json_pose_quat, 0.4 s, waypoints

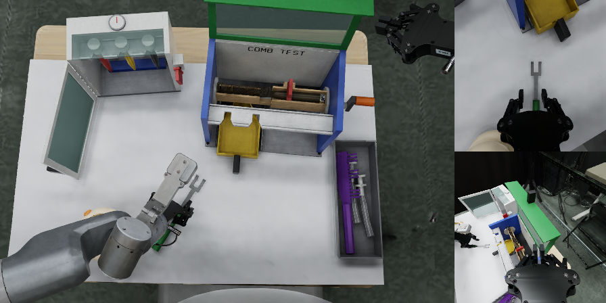R 509 -192 401, 47 73 -49, 84 -54 0, 4. L 284 143 65, 40 -23 -89, -51 -86 0, 35. Camera 176 40 1036, 22 0 -98, 1 -100 0
{"right": {"position": [0.509, -0.192, 0.401], "rotation": [0.240, -0.758, -0.413, -0.443], "gripper": 0.004}, "left": {"position": [0.284, 0.143, 0.065], "rotation": [0.060, 0.938, -0.255, 0.228], "gripper": 0.035}}

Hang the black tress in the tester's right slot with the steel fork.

{"left": {"position": [0.279, 0.136, 0.064], "rotation": [0.061, 0.937, -0.259, 0.228], "gripper": 0.036}}
